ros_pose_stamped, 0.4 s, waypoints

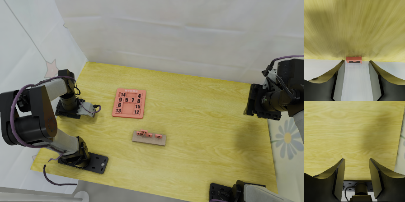R 264 -285 212, 46 3 -89, 2 -100 -2, 45. L 182 480 21, -6 25 -97, -99 -15 2, 43. Camera -86 -3 781, 48 11 -87, 23 -97 0
right_pose: {position: {x: 0.2643, y: -0.2846, z: 0.2115}, orientation: {x: -0.972, y: -0.006, z: -0.237, w: 0.012}}
right_gripper: {position: 0.0447}
left_pose: {position: {x: 0.1816, y: 0.4805, z: 0.0206}, orientation: {x: -0.752, y: 0.647, z: 0.103, w: 0.076}}
left_gripper: {position: 0.0426}

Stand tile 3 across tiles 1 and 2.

right_pose: {position: {x: 0.2641, y: -0.2846, z: 0.2116}, orientation: {x: -0.972, y: -0.006, z: -0.236, w: 0.012}}
right_gripper: {position: 0.0460}
left_pose: {position: {x: 0.1841, y: 0.4885, z: 0.0137}, orientation: {x: -0.749, y: 0.650, z: 0.101, w: 0.080}}
left_gripper: {position: 0.0419}
